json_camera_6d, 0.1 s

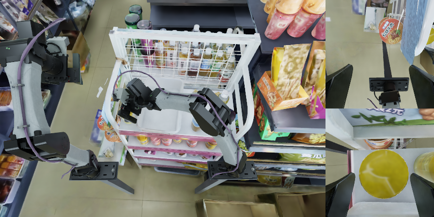R -172 19 926, -74 25 63, 12 -87 49, 87. L -357 -104 709, 2 0 100, 100 1 -2, 87. Camera 898, -2 -48 -88
{"right": {"position": [-0.172, 0.019, 0.926], "rotation": [-0.661, -0.435, -0.611, 0.121, -0.866, 0.485], "gripper": 0.087}, "left": {"position": [-0.357, -0.104, 0.709], "rotation": [0.008, -1.000, 0.001, 1.000, 0.008, -0.015], "gripper": 0.087}}

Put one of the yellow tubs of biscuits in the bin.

{"right": {"position": [-0.177, 0.020, 0.930], "rotation": [-0.657, -0.436, -0.615, 0.131, -0.870, 0.476], "gripper": 0.082}, "left": {"position": [-0.357, -0.104, 0.709], "rotation": [0.008, -1.000, 0.001, 1.000, 0.008, -0.015], "gripper": 0.087}}
